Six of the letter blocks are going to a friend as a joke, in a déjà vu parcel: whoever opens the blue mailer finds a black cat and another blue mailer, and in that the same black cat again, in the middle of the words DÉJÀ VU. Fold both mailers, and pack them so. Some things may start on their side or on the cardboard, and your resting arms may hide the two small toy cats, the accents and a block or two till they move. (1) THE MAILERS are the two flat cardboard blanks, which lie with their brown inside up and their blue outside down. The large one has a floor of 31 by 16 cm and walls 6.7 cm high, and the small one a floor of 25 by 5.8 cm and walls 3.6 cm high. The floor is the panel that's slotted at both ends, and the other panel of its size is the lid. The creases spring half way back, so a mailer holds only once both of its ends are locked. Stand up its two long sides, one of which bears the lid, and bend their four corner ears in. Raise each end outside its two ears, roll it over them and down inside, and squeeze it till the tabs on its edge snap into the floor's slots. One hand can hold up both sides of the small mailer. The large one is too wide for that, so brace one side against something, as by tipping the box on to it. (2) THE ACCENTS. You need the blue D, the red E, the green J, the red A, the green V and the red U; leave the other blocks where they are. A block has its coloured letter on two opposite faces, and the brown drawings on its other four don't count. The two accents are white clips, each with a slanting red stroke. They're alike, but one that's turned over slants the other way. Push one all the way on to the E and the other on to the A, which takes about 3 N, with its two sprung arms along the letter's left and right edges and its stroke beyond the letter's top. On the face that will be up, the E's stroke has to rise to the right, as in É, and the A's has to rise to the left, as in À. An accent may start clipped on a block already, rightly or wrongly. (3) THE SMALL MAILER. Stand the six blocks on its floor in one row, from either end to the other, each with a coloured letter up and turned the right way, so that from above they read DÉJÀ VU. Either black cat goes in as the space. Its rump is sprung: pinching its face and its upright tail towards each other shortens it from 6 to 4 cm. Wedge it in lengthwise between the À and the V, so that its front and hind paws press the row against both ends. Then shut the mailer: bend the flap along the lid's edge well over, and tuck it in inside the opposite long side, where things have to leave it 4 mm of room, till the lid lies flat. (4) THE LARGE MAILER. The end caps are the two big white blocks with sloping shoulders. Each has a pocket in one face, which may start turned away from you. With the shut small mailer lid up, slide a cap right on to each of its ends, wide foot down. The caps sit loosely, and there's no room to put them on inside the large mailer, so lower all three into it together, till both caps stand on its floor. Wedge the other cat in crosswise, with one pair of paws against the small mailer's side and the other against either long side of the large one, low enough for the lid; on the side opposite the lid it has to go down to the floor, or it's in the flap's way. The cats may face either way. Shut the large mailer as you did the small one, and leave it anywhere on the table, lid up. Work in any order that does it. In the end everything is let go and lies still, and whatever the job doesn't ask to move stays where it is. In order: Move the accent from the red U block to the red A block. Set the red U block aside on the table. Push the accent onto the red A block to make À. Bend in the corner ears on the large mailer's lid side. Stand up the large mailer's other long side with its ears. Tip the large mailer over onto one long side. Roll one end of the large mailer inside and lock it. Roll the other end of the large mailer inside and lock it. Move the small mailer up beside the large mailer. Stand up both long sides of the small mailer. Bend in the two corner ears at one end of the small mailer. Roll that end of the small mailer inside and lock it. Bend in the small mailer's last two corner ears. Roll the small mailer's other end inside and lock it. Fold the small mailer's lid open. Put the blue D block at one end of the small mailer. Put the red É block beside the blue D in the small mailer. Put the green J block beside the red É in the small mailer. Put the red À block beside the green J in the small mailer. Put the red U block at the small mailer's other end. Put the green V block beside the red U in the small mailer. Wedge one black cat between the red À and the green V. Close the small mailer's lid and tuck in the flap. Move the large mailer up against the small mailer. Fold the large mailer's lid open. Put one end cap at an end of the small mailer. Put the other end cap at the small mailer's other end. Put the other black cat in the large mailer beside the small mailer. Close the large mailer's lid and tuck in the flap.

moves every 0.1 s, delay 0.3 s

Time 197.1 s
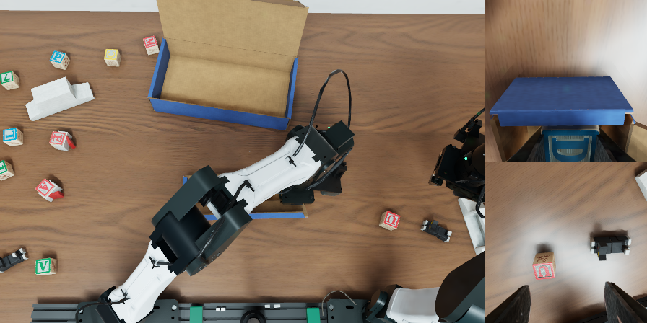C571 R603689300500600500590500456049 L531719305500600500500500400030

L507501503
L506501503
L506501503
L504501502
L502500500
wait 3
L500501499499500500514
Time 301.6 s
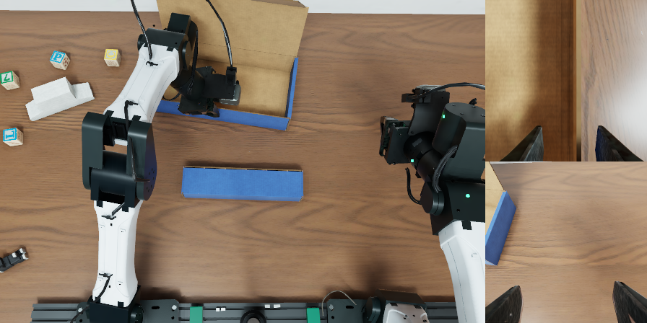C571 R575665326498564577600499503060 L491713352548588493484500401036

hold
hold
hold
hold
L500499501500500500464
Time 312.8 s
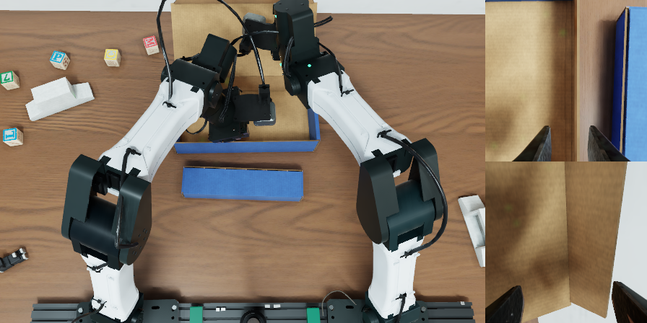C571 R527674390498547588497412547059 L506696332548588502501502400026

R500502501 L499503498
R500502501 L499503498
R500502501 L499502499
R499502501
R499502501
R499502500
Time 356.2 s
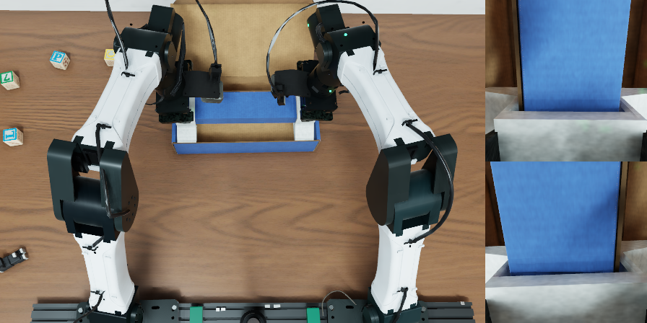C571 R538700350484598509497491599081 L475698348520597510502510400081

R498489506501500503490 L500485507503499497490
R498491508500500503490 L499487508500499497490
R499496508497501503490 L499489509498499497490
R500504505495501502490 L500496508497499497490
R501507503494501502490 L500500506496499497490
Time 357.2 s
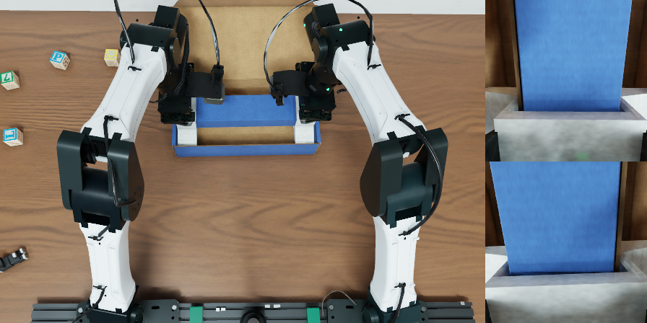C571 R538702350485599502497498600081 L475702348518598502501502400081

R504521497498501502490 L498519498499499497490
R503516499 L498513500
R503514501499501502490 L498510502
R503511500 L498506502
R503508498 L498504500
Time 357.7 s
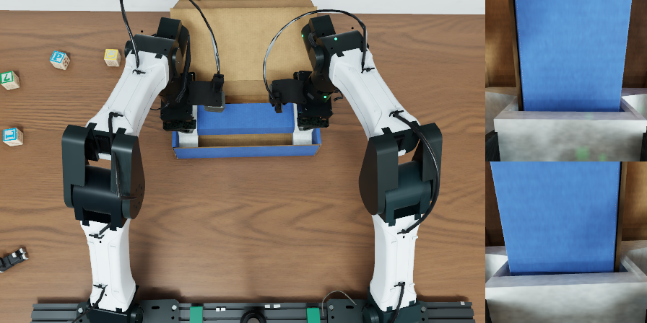C571 R538709349485599500497499600081 L475709347519598501501501400081

R504505498
R504504498
R503504498
R503504498
R502503499
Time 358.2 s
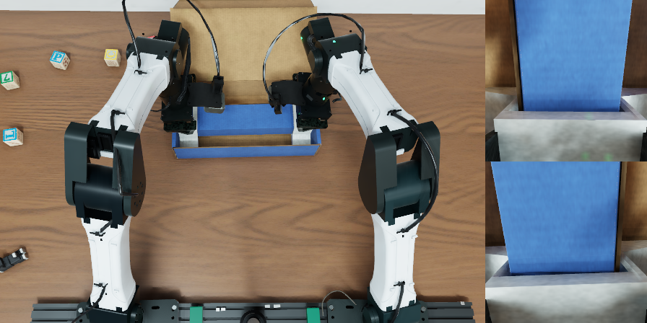C571 R538711350484599501497499600081 L475711347519598501502500400081

R502502499
R502501500
R501501500
hold
hold
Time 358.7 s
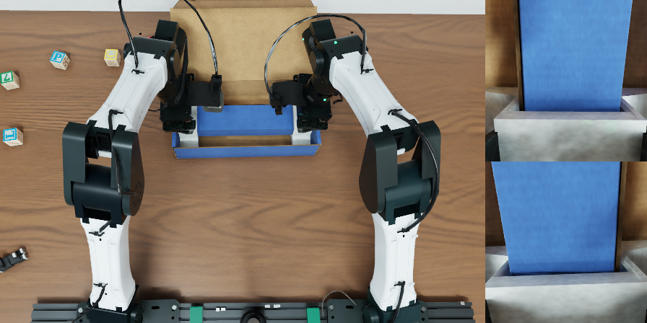C571 R538711349483599500497500600081 L475711347521598500502500400081

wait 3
R498495494 L503495494502501500490
R496490487502499500490 L507490487503502500490
R497490478 L507490477
R498489470 L507491470
R498489462501500500490 L506491462500501501490
R497489456 L504492456
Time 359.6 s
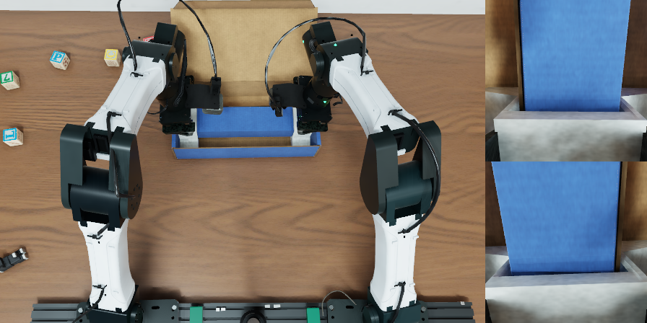C571 R538712347482598499497500600081 L475711344522597501502501400081

R497490453 L504492452
R497490453 L504492452
R497490454 L504492453
R497491454 L504493454502499501490
R497491458 L504493458
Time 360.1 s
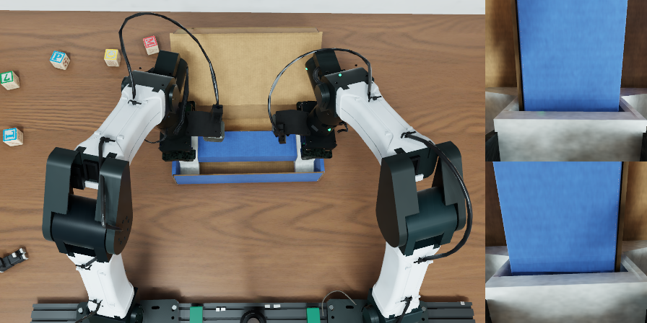C571 R539712329482598498496501600081 L475711327522597500500500400081

R497491462 L504494462
R498495471 L502497471501499501490
R500499477501502500490 L500501477500498501490
R499499481 L501501482
R499499480500501500490 L501501480500499501490
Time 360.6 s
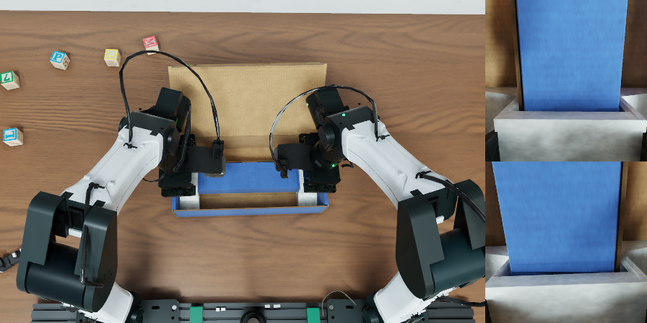C571 R540712312483598498496501600081 L476711310522598500501500400081

R499499485 L501501485
R498499489 L500501489
R498499493 L500501493
R498499493 L500501494
R498499493 L500501493
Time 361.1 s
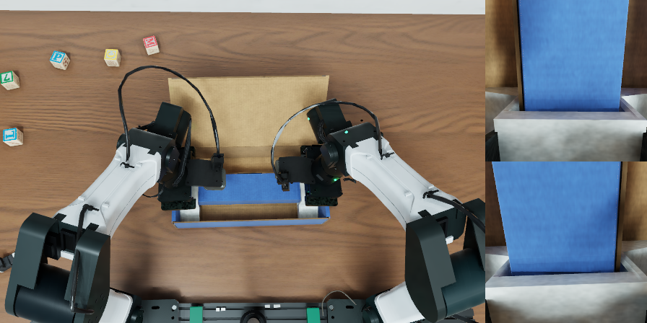C571 R540712308482598499497500600081 L476711305523597501502501400081

R498499493 L500501494
R498499495 L500501495
R498499497 L500501497
R498499498 L500501497
R498499499 L500501497
R498499499 L500501498
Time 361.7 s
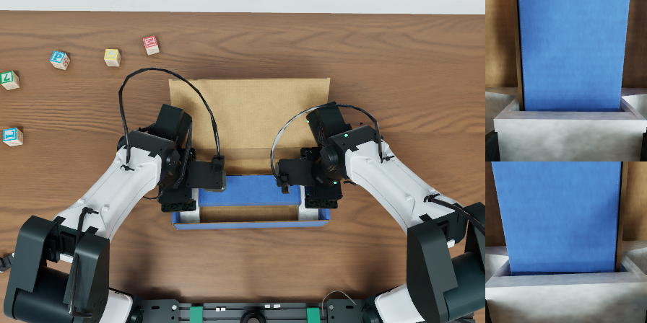C571 R540712307483599499497500600081 L476711305522597501501501400081

L500501498
L499501498
L500501498
hold
L500501498
L499501498
L499501498
hold
R499500506500500501514 L499501504499499500514
R500500511501501501514 L498501509500499500514
R500481516504501501510 L500482513503499499510
R506463523508502498500 L500462518507499500500
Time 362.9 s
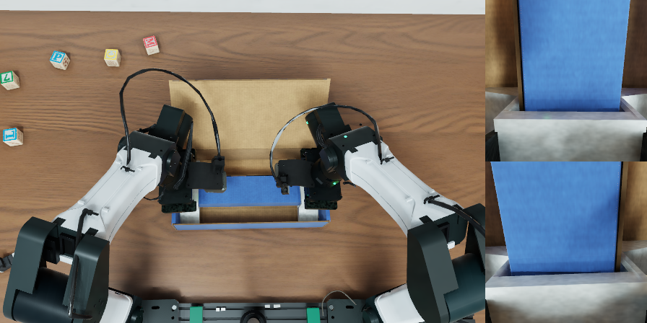C571 R539712306483598499497500600083 L476711304522598501501501400084

R509448525510502497500 L499445520508498500500
R511440525511503496500 L499436522510498499500
R522456518507511494500 L484454509506490501500
R532475511502520492500 L469475496501482503500
R546490506498535489500 L448488486498468505500
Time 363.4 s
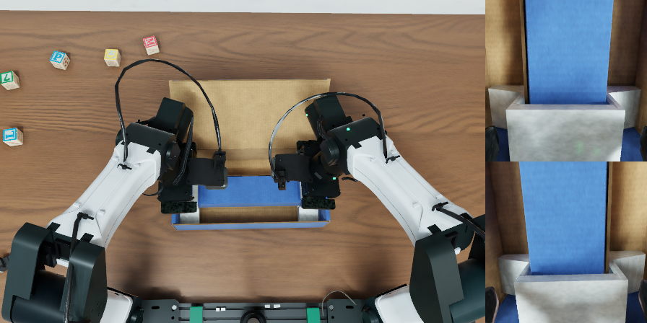C571 R536702306477597497497502600092 L477703304523597499502499400093

R557494508497546488500 L432494481497458506500
R565494509498553486500 L422495478498452507481
R569495506497556485500 L417496477498450509481
R570495505497556485500 L415499474497450509491
R571494505497557485500 L414502471495451509500
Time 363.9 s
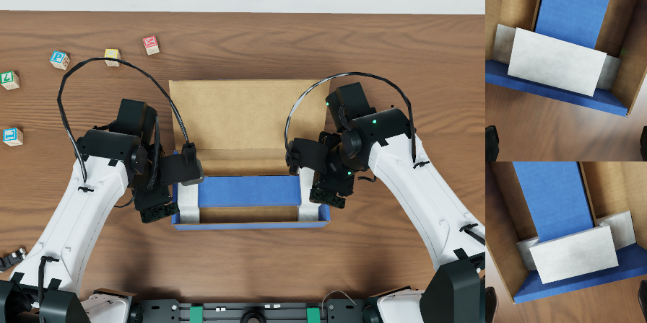C571 R545693306478598500535508593092 L461696297521598504540495408084

R572491506497557485500 L415506467493452508500
R572489507498557485500 L417509465491452507500
R570491507498553484500 L415505465491452507500
R568492507497550484500 L413503467492451507500
R558493505497538486500 L411501467492450507500
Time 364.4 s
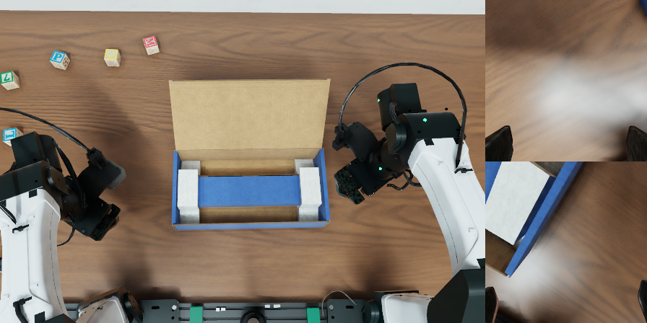C571 R565692305486599501587512547092 L429697287512599510590493457075

R550495505498528487500 L408498470493449509500
R536497501498514488500 L412499470493451509500
R528497498498505489500 L418500469492454508500
R525497499499501489500 L441502475493467506500
R525497500500501489500 L460505480494479506500
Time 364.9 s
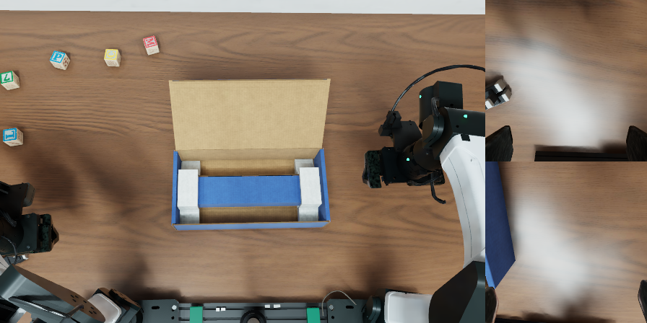C571 R577690305490600502599510504092 L399702275507600506597492525075

R525497501500501489500 L474506487496490506500
R525497500499501489500 L478506490496496506500
R525497500499501489500 L484504490496498504500
R525497501500501489500 L488503488495498503500
R524497501500501490500 L489501487495498503500
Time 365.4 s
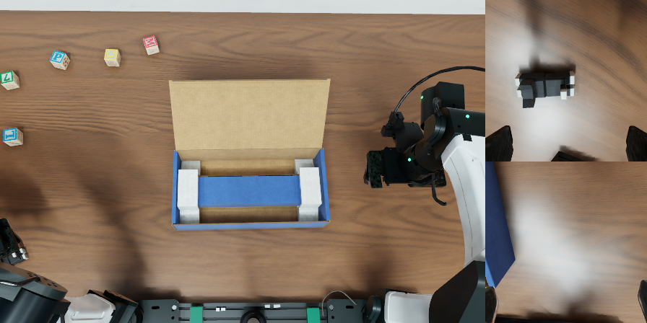C571 R577690304490600501599510504092 L387705272503600505587495550075

R519497502500500491500 L489501487495498503500
R514497502500499493500 L489501487495498503500
R509499501500499495500 L489501487495498503500
R505500500 L491500490496499502500
R502501500 L494500494497500502500
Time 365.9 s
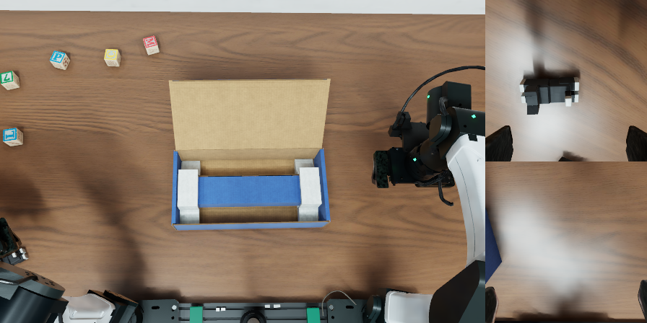C571 R582689304497600501600503502092 L385706272502600505586496551075

L495498498
L496498500
L497498501
L497498501
L497498502
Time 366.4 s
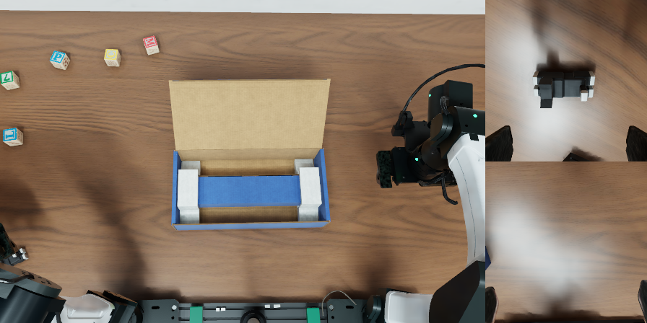C571 R583689304500600501600499503092 L384707269500600501585499552075

L498498502
L498498502
L498498502
L499498501
hold
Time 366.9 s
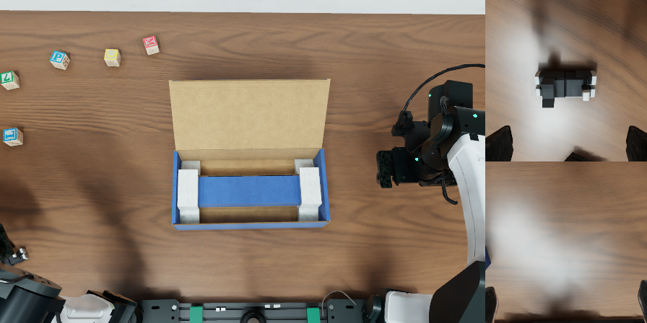C571 R583689304500600501600499503092 L384707269500600501586500552075

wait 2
L502506499500500499500
L503513498499501498500
L505520497
L508525496498500497500
L511527495498500496500
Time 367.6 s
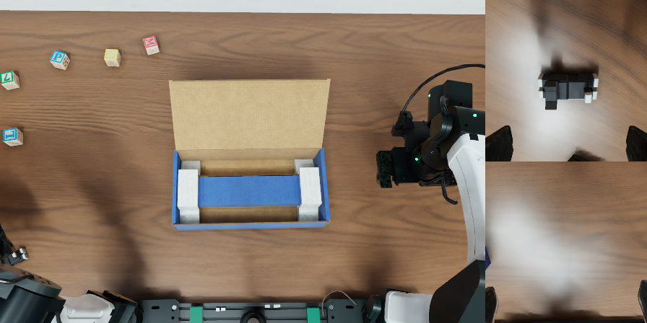C571 R583689304500600501600500503092 L382707270498600502586501551075

L511527495498500495500
L510524496498500496500
L509521496499500496500
L509516496499500496500
L510514496499500496500
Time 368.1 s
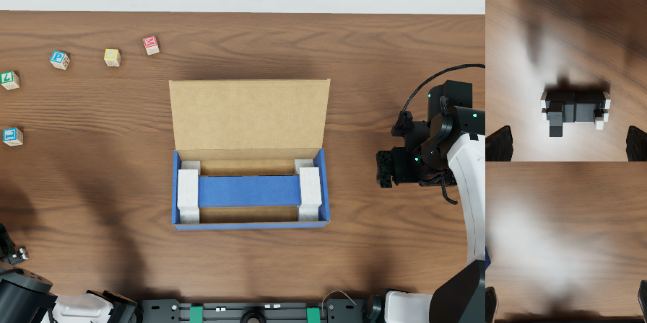C571 R583689304500600501600500503092 L380714270497600502586501551075

L510511495498500497500
L511510495498500497500
L512509495498500496500
L512509495498500496500
L512508495499500496500
